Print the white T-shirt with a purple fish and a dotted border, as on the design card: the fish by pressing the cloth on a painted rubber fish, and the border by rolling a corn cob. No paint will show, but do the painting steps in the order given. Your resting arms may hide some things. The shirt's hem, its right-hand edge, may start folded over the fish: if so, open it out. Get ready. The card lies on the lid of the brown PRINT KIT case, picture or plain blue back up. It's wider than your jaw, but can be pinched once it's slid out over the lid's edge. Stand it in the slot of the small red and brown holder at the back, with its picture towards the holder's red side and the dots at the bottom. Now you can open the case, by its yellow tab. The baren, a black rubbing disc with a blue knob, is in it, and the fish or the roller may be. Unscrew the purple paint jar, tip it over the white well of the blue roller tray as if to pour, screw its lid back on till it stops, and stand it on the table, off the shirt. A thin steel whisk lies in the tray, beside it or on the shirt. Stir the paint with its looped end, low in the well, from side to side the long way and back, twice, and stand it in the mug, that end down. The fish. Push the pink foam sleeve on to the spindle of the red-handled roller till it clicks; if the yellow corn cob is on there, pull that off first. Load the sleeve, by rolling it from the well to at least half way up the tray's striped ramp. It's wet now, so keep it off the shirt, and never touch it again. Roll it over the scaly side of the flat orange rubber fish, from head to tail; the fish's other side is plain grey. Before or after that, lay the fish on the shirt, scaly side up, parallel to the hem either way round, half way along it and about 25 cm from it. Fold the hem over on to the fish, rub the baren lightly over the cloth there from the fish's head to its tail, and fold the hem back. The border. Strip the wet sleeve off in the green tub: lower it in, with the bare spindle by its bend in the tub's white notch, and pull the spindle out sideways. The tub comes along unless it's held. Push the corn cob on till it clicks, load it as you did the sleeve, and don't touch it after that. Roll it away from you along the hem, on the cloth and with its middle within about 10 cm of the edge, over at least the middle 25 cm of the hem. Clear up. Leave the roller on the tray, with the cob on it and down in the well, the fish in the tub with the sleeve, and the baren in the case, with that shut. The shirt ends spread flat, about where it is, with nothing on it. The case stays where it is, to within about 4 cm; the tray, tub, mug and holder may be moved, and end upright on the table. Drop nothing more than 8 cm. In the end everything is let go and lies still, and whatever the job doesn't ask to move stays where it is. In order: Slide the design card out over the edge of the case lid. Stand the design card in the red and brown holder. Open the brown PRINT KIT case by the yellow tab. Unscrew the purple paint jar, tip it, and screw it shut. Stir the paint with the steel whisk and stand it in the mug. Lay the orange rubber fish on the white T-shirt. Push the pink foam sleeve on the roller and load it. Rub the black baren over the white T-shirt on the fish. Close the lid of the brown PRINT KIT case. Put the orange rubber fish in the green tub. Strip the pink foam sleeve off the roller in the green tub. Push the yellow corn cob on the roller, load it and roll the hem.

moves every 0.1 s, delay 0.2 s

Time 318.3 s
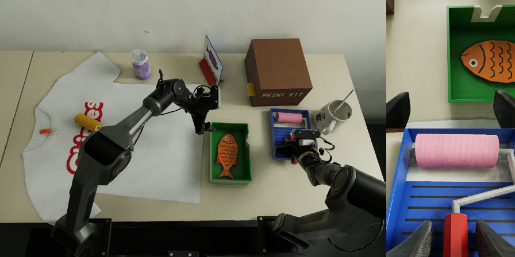C567 R599712332502571570600502495024 L526695342559581497495499400057

R499501499500500500488 L500500500500500500486
R499501499500500500488 L500500500500500500495
R499501499500500500488
hold
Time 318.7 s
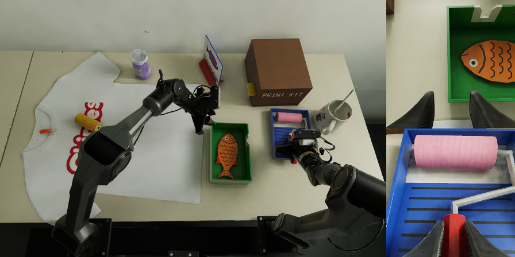C567 R599712332502571571600502495020 L526695342559581497495499400035

hold
R498501499
hold
hold
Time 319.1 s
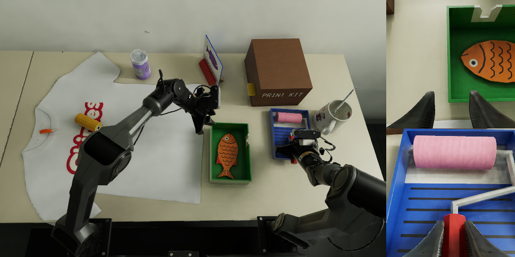C567 R599711332502570571600502495020 L526695342559581497495499400035

hold
R499487498
R499474498499500500490
R496461496
R495454498
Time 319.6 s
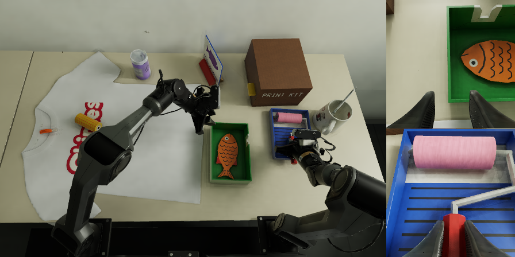C567 R598709331502571570600503494020 L526695342559581497495499400035

R496459500501501497490
R487466497502501494490
R479471493503502492490
R475473490504503491490
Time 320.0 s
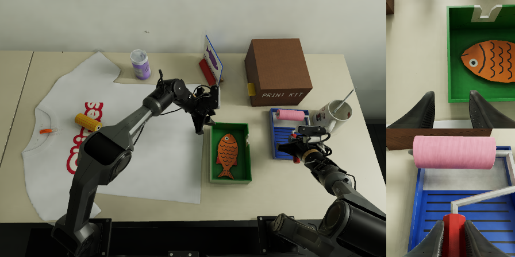C567 R595698329502572570600502495020 L526695342559581497495499400035

R472478487503502493490
R470480486502501495490
R469481486502500497490
R481486490
